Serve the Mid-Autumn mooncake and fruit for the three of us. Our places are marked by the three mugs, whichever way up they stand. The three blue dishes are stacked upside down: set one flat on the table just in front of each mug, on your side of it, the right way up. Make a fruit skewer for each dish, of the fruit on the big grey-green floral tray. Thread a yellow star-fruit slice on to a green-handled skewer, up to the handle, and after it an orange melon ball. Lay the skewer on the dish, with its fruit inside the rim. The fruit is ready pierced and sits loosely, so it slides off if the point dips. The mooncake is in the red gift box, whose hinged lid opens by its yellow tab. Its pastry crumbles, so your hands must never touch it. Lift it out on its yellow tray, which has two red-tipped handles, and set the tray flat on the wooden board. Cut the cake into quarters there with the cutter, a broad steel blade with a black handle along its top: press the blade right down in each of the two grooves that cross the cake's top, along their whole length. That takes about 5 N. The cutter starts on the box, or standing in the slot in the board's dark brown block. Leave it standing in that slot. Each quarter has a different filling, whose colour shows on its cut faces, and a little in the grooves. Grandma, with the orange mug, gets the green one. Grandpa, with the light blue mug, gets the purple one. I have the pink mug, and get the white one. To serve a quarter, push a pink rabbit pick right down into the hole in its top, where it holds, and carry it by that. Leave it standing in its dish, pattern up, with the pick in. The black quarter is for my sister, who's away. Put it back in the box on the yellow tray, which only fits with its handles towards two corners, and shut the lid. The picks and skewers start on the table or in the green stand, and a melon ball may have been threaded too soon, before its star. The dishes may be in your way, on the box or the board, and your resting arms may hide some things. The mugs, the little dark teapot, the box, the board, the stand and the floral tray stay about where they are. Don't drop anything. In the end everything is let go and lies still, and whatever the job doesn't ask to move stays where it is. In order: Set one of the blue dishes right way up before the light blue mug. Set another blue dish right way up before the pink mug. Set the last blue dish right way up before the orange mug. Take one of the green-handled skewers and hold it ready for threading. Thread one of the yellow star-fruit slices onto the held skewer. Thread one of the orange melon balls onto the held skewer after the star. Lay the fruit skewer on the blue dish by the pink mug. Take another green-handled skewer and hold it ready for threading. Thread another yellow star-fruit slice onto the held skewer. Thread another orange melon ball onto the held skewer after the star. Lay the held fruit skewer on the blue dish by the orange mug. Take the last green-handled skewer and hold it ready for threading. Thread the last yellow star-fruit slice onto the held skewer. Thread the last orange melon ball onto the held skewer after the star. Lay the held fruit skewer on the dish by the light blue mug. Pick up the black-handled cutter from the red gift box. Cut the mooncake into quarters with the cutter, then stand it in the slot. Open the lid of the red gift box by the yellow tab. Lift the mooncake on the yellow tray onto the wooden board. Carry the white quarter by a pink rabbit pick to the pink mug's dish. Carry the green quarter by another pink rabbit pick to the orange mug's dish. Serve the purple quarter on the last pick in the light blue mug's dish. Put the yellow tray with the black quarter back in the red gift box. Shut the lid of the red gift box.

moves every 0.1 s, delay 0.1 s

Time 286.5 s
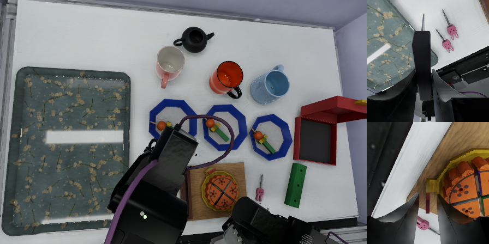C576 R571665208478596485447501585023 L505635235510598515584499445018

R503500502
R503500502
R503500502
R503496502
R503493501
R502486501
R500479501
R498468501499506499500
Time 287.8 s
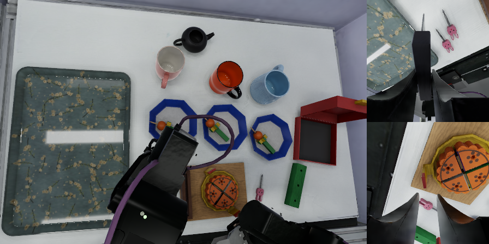C576 R569648209481597487468506595023 L505635235510598515583499445018

R518485491485550478500 L510501498500508500490
R522485494487552479500 L510501499500509500490
R529490500490554481500 L512501500500510500490
R533494506492556483500 L515502499500513500490
R538502512495556486500 L523502498500518500490
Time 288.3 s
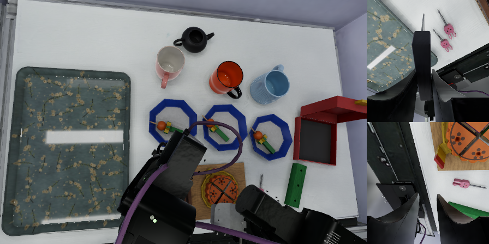C576 R575643209492598481527520594023 L508635234511599514578500438018

R542507516498555488500 L530501497500523500490
R547512518501554489500 L543501495501532499490
R547512521504553491500 L552502493501540499490
R545513525507552492500 L557503490500545498490
R545515527508552493500 L559503490500548498490
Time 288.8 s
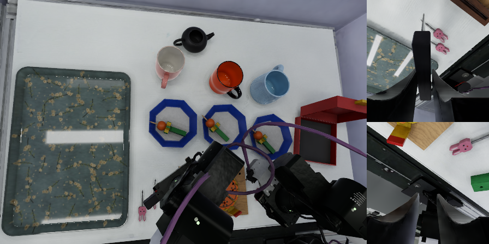C576 R593647216493598484581515556023 L523637231514599509550501413018

R545516528508552492500 L558503490500549498490
R545516529508551492500 L557503489500549499490
R543515529508549492500 L557503487500550499490
R542515528507547492500 L556503486499550500490
R534513523507539493500 L554504485499550500490
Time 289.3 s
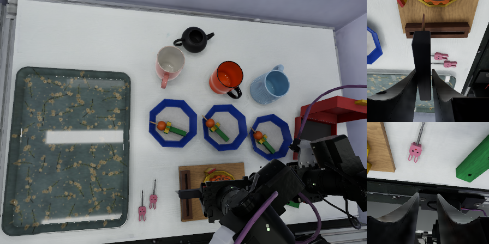C576 R610652225496600494600504499023 L546638228517599500493501400018

R528511519506532494500 L552504484499550500490
R517508512504520496500 L544509484498545500490
R511505507503513497500 L537514485498540501490
R506504504502507498500 L522520489498528501490
R505504502501505498500 L511523493498518501490
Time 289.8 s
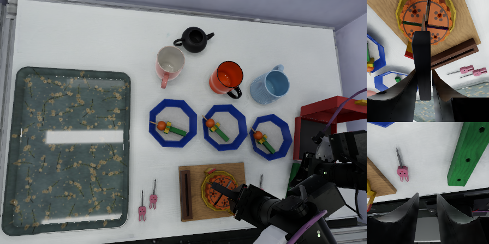C576 R615654229498600498597501476023 L564643224515599492446501416018

R505503502501504498500 L505517495498510500490
R505503501501504498500 L504510497499506499490
R505503501501504499500 L506503498499504497490
R504502501 L506501498499503497490
R502500501 L504501497499503498490
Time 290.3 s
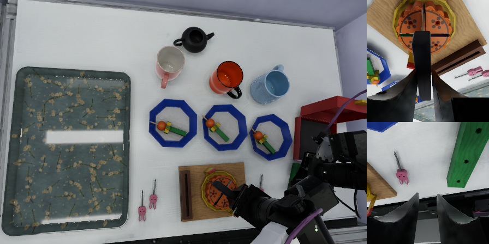C576 R617655230500600498596500472023 L564647224513599491441500419018

L503501496498502499490
L503501496
L502501497
L501500498
hold
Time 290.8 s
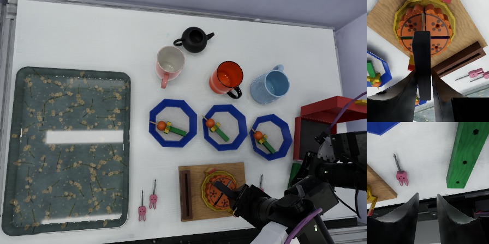C576 R617655230500600500596500471023 L565647223514598489440500420018

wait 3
L502503500
L504505501
L504508501
L504510501
L503508502
L502506502
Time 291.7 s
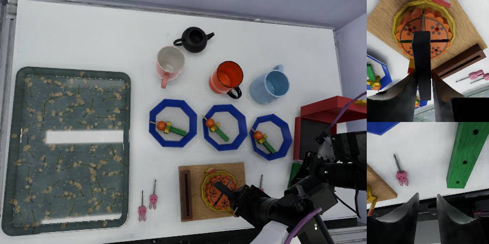C576 R617655230500600500596500471023 L566648223514598489439499421018

L501506501
L500505501
L500505501
L500505501
L499504501
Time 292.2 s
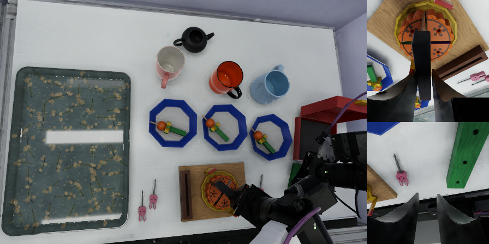C576 R617655230500600500596500471023 L566649223514598489439499421018

L499503501
L499502500
hold
hold
hold
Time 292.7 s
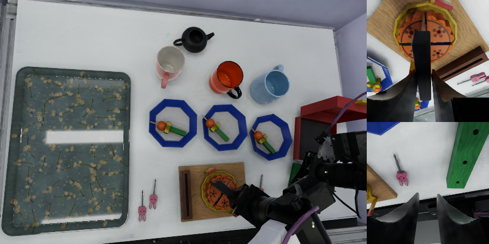C576 R617655230500600500596500471023 L566650223514598489439499421018

L499501501
L499503501
L499505501
L499505501
L500503502
hold
L500498502
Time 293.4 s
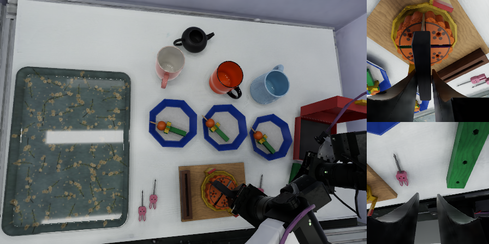C576 R617655230500600500596500471023 L566652223513598488439498421018

L500498502
L500498502
L500498502
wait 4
L501501500
L501503500501501499490
L501504500
L501504500
L500503500
L500503500
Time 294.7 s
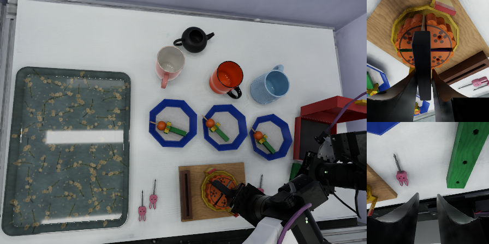C576 R617655230500600500596500471023 L566655223513598488439499421018

L500502500
L500500501
L500500500
L499500500
L499501500
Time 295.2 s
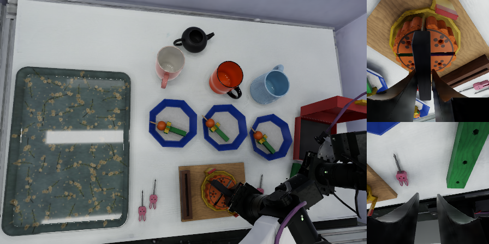C576 R617655230500600500596500471023 L566657223513598488439499421018

L500503500
L500503500
L500503501
L500503501
L500503501
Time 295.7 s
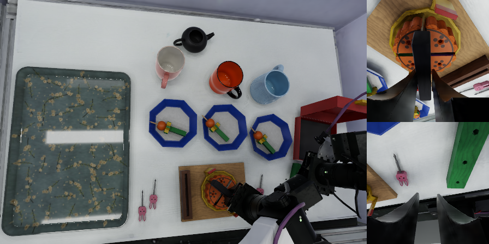C576 R617655230500600500596500471023 L566657223514598489439500421018

L500503500
L500503501
L500503501
L500503501
L500503500
L500498500
L500494500
L500488501
L500482500
L500474500
L498471500
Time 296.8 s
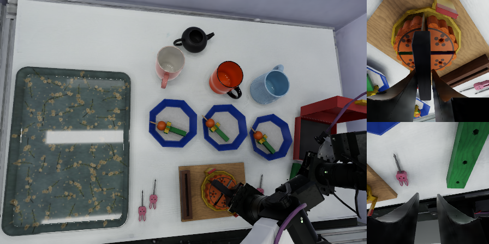C576 R617655230500600500596500471023 L567654223516598490439501421018

L496471499499495502490
L493472499498489503490
L492481499497476504490
L492490498497465505490
L492497498496456505490
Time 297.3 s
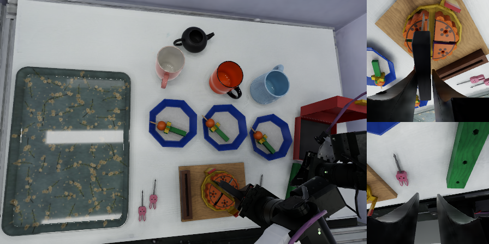C576 R617655230500600500596500471023 L568645223519598492450503413018

L493499501497451504490
L495498503498449503490
L498498505499447501490
L499498506499446501490
L499498507500445500490
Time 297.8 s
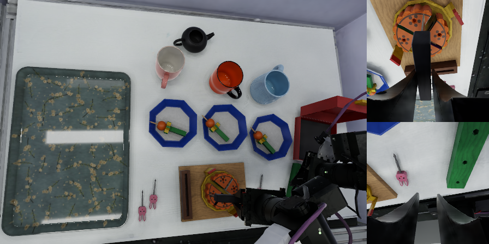C576 R617655230500600500596500471023 L566645223518598500503499400018

L498498507500445501490
L498498508500445501490
L498498507500447501490
L498498508501449500490
L499503507501459500490
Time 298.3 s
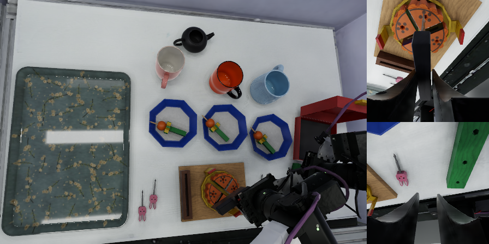C576 R617655230500600500596500471023 L566645223515598508559498419018

L499507507501468501490
L498507506501479501490
L498503506502486501490
L499501506502492501490
L498499506502494501490
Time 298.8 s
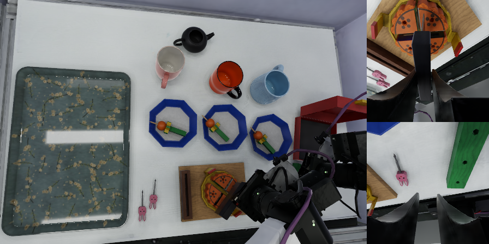C576 R617655230500600500596500471023 L566647223512599511576498436018

L498498506502496501490
L498498506502496501490
L498498506502497501490
L499498504
L500498503
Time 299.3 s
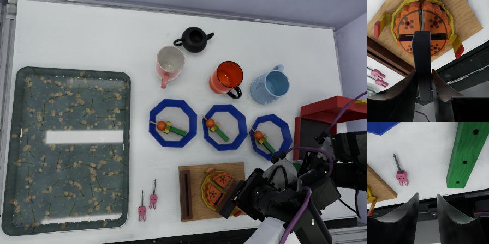C576 R617655230500600500596500471023 L566647225511598513579499438018

hold
hold
L498501498
L498501498
L498500499
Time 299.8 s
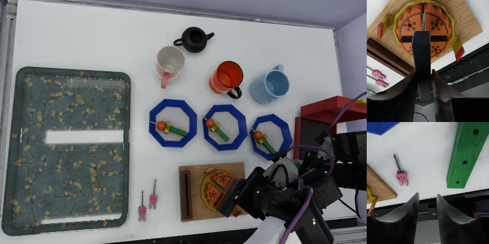C576 R617655230500600500596500471023 L566647225511598514579500439018

L499500499
hold
hold
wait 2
L499502500497500502490
L497504500494499504490
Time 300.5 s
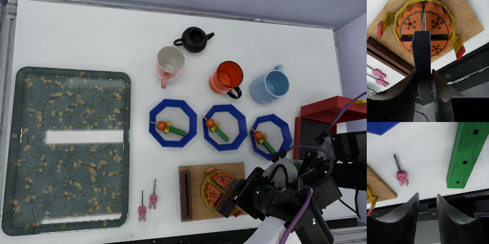C576 R617655230500600500596500471023 L566647225510599514579500439018

L497506500494499504490
L495508498494499504490
L495507495495500503490
L498505494497501501490
L500504495
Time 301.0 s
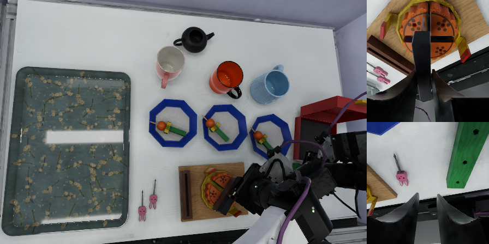C576 R617655230500600500596500471023 L564649226506599510580502440018

L500504496
L500504496
L500504495
L500504495
L500504495
L501502496
L501502496
L501502497
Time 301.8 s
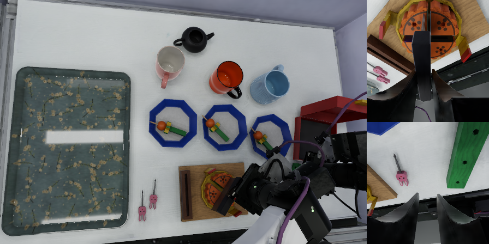C576 R617655230500600500596500471023 L564649226505599510580502440018

L502500496
L503497494
L503500494
L503502496
L503502496
L503502496
L502502496
L503502496
L502502496
L502502496
L502502496
L502502496
L503499495
L504497493
L504499494
L505502494
L504502494
L504502494
L504502494
L504502494
L504502494
L504501494
L504502494
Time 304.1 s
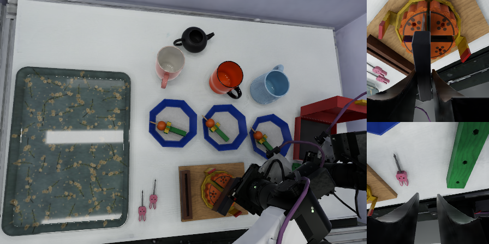C576 R617655230500600500596500471023 L564649226506599510580501440018

L504502495
L502501497
L499501502
L498500504
L498500504
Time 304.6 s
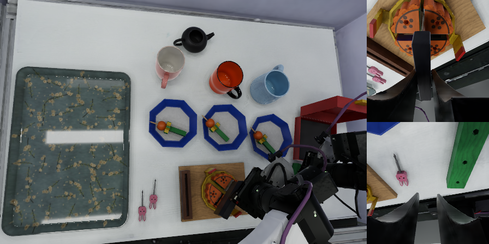C576 R617655230500600500596500471023 L566650224506599508580500440018

L498500503
L498500503
L499499503
L499498502
L499498502
L500498501
L500498501
L500498501
L500498501
L500498501
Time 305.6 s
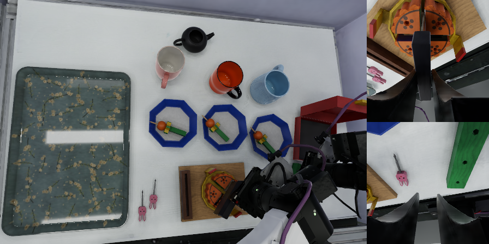C576 R617655230500600500596500471023 L566650224506600508580500439018

L500498501
L499498501
L499498501
L499500501500501500490
L499501502500502500490
L498502503
L498503504500503500490
L497504504500504500490
L497505505500504500490
L497505504500504500490
L498505503500503500490
L498505503
L499505502
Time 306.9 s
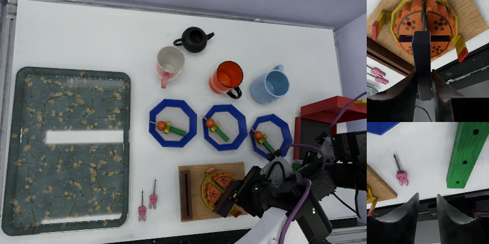C576 R617655230500600500596500471023 L565650224506600508578500438018

L499505502
L499503502
hold
hold
hold
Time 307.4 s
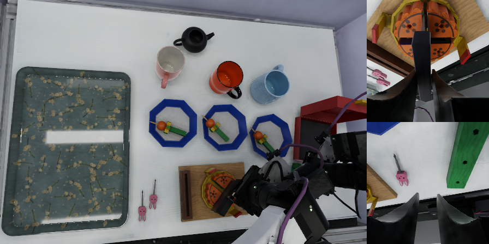C576 R617655230500600500596500471023 L565652225505600507577500436018

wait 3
L500500501
L501502502
L501504502
L501505503
L501506503
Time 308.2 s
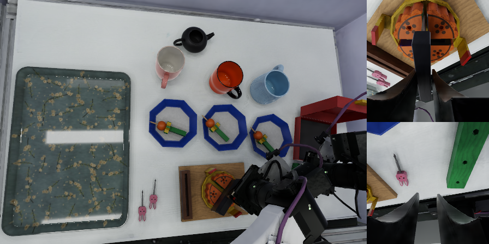C576 R617655230500600500596500471023 L565653225506600507577500436018

L501507502
L501507502
L501507501
L501505502
L501505501
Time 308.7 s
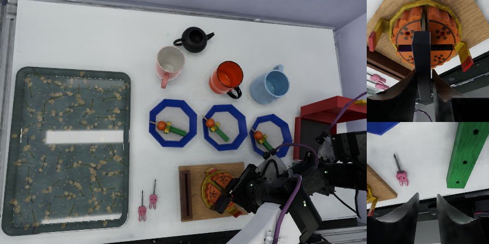C576 R617655230500600500596500471023 L565656225505600507577500437018

L501505501
L501507501
L501507502
L502507502
L502507502
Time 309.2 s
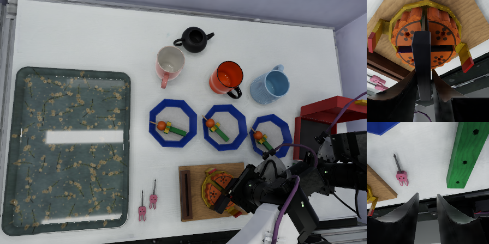C576 R617655230500600500596500471023 L565656225506600507577500437018

L502506502
L502506502
L502506502
L502506502
L502506501
L502506501
L502506501
L502506501
L502506501
L502506501
L501502500
L501498499
L500494499
L499490498
L500490498
L500490498
L499490498
L499490498
L499490498
L498491498
L497495497
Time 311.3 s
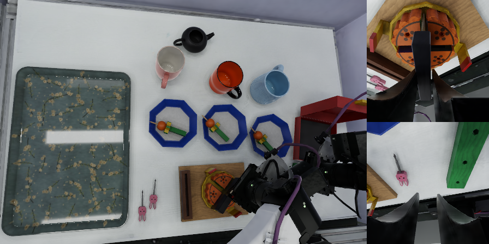C576 R617655230500600500596500471023 L566654226508599508577499437018

L496498497
L497499497
hold
hold
hold
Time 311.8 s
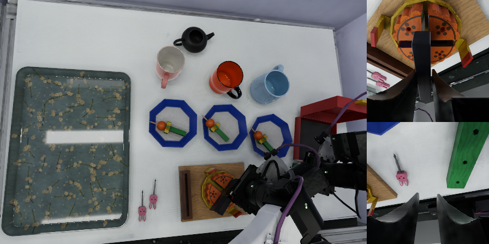C576 R617655230500600500596500471023 L565654225506600507577500437018

hold
L501502501
L501504501
L502506501
L502508502
L502510502
L502512502
L502514502
L502514502
L502512502
L502511501
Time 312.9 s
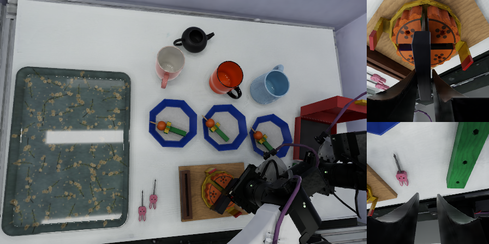C576 R617655230500600500596500471023 L565655225506600507577500437018

L501510501
L501509501
L500509501
L500509500
L501508500
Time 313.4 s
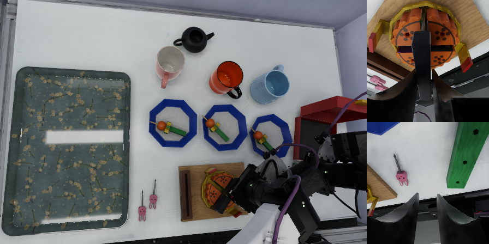C576 R617655230500600500596500471023 L565656225507600507577500437018

L501506500
L501506501
L501506501
L501506501
L501506501
L501506501
L501506501
L501502500
L501499500
L501496501501500499490
L500492501502500499490
L501490502505500496490
L501487502507500494490
L500488503507500494490
L501487504506499495490
L502487504505499496490
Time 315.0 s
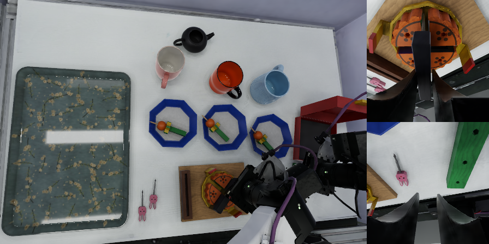C576 R617655230500600500596500471023 L565657225509599509577499437018

L502487503505499497490
L501487502504500497490
L501486501504500497490
L501487501503500497490
L501488501503500497490
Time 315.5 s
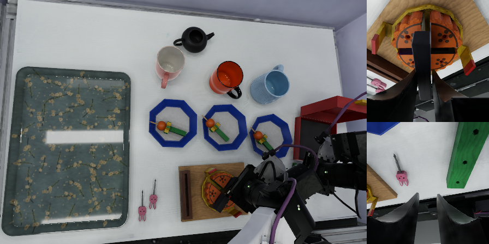C576 R617655230500600500596500471023 L565656226509599512577501437018

L501491500
L501495499
hold
L501503498
L501503498
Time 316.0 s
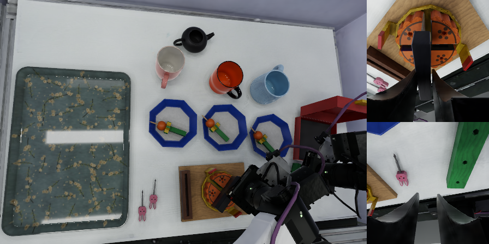C576 R617655230500600500596500471023 L565653227512598515577500437018

L501503499
L501503499
L500503499
L500503499
L500503499
L500503499
L500503500
L500503500
L500502500
L500502500
L500502500
L500502500
L500505500
L500507499
L500509499
L500510499
L501510500
L502510500
L502509500
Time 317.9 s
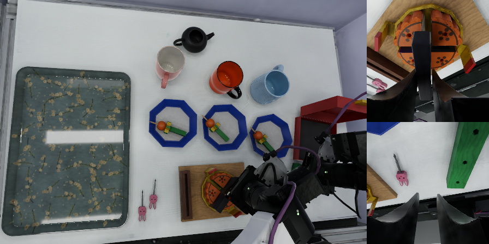C576 R617655230500600500596500471023 L565656226510598514577501437018

L501509500
L501505500
L501503500
L501503500
L501503500
L501503500
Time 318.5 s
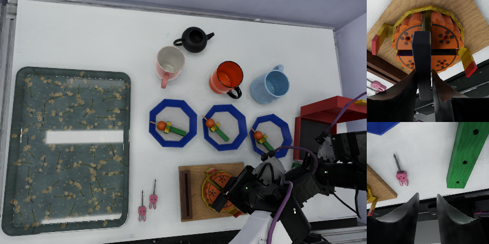C576 R617655230500600500596500471023 L564657226511598514577501437018

L501503500
L501503500
L501503500
R498502500 L501499500
R495503500 L501495501
R493505500 L501490500
R491507500 L501485500
R490508499 L501479500
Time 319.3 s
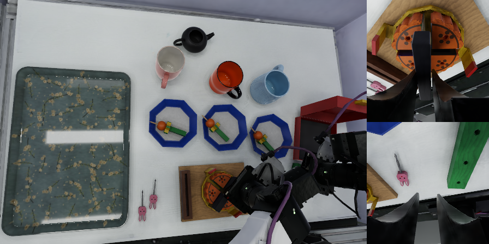C576 R616655230499600500596501472023 L565657226511598514577501437018

R490510498 L501474500
R488511498 L499470499
R485513499 L497468498
R483514499 L486470497498493502490
R483516499 L475472497498486503490
